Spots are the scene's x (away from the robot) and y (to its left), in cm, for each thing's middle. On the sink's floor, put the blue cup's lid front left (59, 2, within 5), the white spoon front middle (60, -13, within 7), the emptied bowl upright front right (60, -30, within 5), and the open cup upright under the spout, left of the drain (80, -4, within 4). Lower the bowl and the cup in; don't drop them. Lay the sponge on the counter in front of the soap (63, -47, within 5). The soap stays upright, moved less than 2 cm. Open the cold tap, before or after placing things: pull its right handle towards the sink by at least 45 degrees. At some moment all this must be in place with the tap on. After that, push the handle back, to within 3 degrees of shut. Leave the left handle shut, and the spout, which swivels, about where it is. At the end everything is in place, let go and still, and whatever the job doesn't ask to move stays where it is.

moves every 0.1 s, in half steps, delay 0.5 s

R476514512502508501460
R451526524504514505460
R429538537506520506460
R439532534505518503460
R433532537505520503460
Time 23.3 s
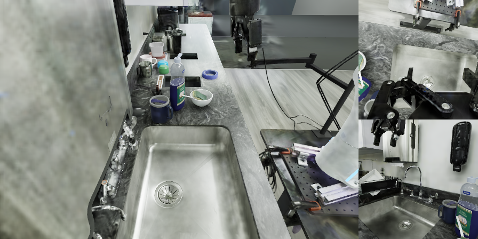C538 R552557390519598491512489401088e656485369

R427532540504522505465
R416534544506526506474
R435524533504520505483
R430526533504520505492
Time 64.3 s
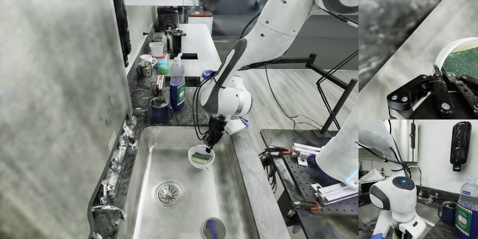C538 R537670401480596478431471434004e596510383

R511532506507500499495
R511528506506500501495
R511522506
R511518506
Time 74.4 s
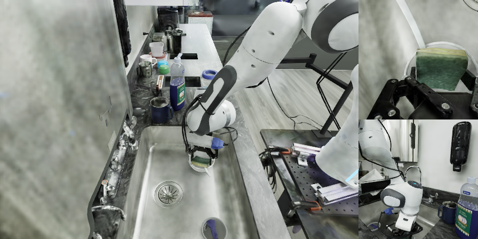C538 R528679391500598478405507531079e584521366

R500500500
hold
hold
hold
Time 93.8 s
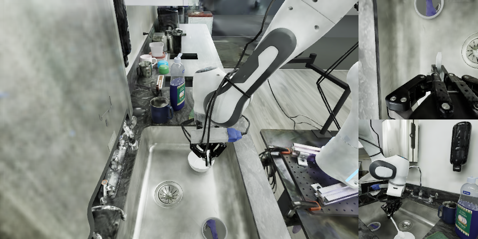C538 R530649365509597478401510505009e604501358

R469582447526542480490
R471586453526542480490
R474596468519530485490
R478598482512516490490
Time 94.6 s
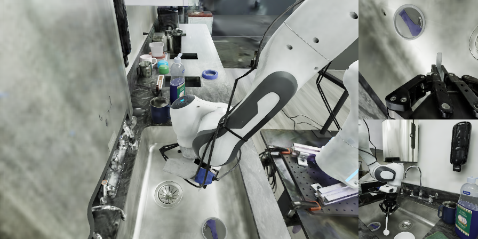C538 R525660349523597492418524552009e594513342

R484552487494504503490
R486550488495504504490
R487548491495504504490
R487542491495504504490
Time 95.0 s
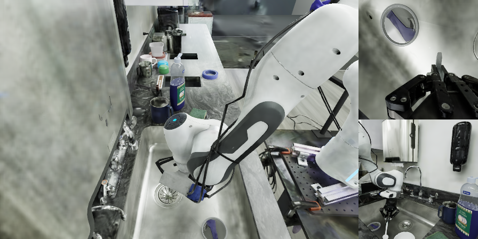C538 R524670348527596497421524556009e589522337

R488542489494504506490
R488544489493504505490
R488546489493502505490
R489542492493502505490
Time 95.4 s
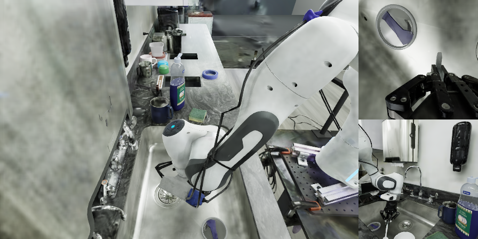C538 R524674348528596497421524557009e587525336

R489538492494502506490
R489532492494502506490
R489528490493502505490
R489526490493502505490
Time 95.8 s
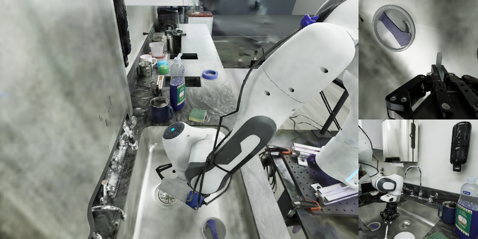C538 R524677348528596497422524557009e586527336

R489526490494502503490
R492524494495500504490
R495518497
R496510498
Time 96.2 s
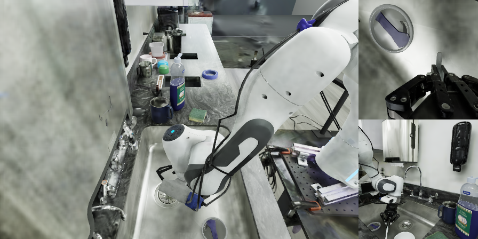C538 R524678348528596497422524557009e585528336

hold
hold
hold
hold
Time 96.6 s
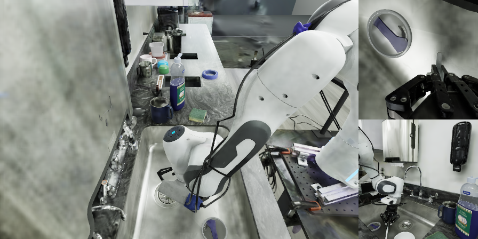C538 R523681347526596495422524558009e585530337

hold
hold
hold
hold
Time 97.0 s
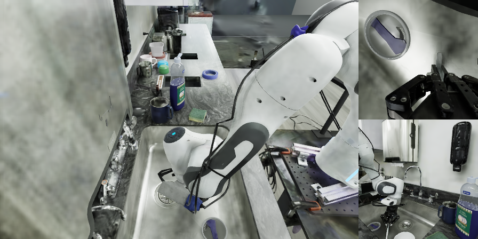C538 R522682346525597495422524557009e584531337

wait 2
R502496501501500498520
R502494501501500498520
R499464502501500498520
R494434503501500498513
R483402518500494500500
R481380535502488501500
R473378565503472504500
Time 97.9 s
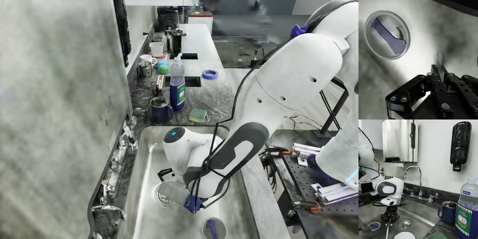C538 R522682346525597495422524557013e584530337

R471384589503462506500
R470394604505454507500
R468402612505450507500
R465406613503450506500
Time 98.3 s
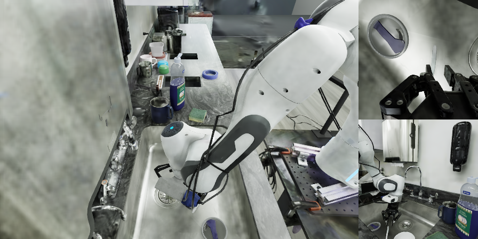C538 R519676347523597494421522557029e585527338

R461408613503450508500
R455406612504448509500
R450406612503448511500
R447406610506448510500
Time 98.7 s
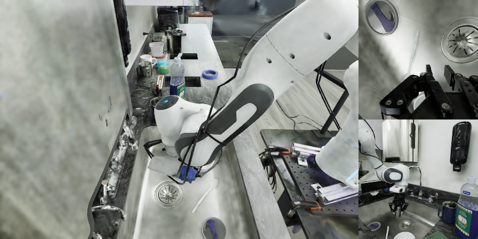C538 R510659360517598500410516542029e589519342

R444408611509448509500
R442408610514448507500
R442410610515448506500
R440412609515448506500
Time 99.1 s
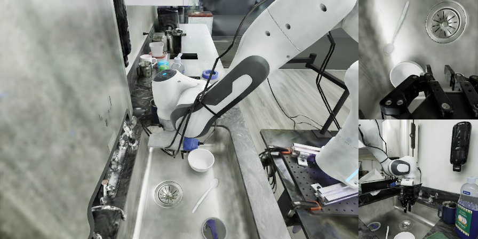C538 R502647377510599504402510518029e591514349

R440412609516448504500
R441412611516448504500
R441412611516448504500
R439412611516448504500
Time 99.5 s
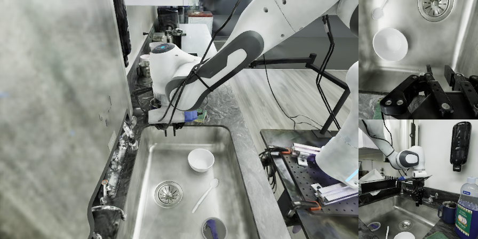C538 R493633394502600509400503493029e592511356

R439414608516448504500
R455442573512462499500
R472470540508478497500
R487496511506488494500
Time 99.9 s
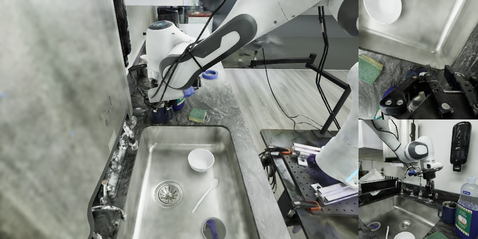C538 R484620411493599515405499468029e592511362

R493508496506494492500
R494510494506496492500
R496508498506496494500
R497504501505498496500
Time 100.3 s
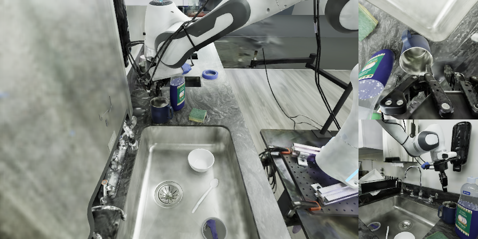C538 R476608427484597518415496448029e592511369

hold
hold
hold
hold
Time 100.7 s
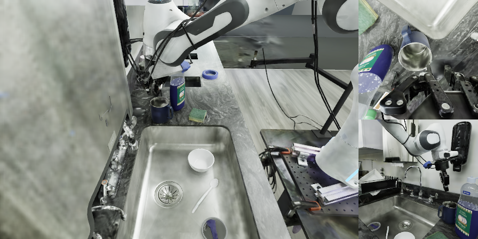C538 R475607427485597519417498444029e591512369

hold
hold
hold
R499530506
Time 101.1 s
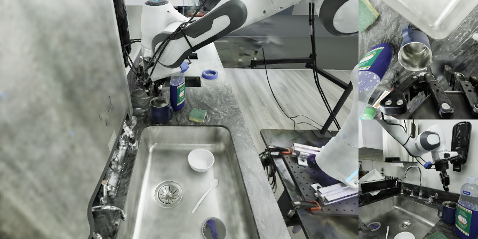C538 R474608427486597520418500443029e590513369

R496558512
R492578516
R489568517
R483562516
R478552511497500505500
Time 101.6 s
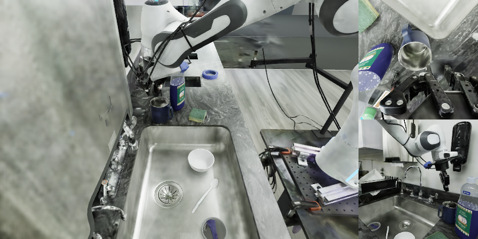C538 R474608427486597520417500444029e590513369

R476544508496500507500
R474538507495500509500
R476528503495500509500
R477524501495500509500
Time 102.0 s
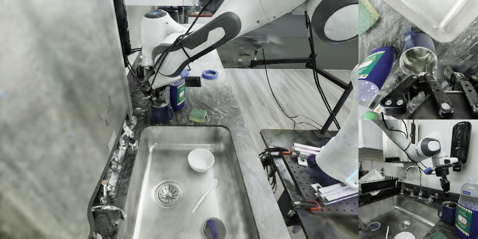C538 R476617429489597522417503444029e587516370

R478522502495500509500
R478522502495500509500
R478524502495500509500
R478524502494500508500
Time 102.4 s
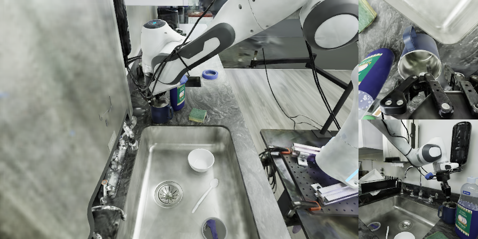C538 R475623431490597522417504444029e585520370

R479522500494500508500
R479516500495500509500
R482512500495500509500
R483508498495498509500
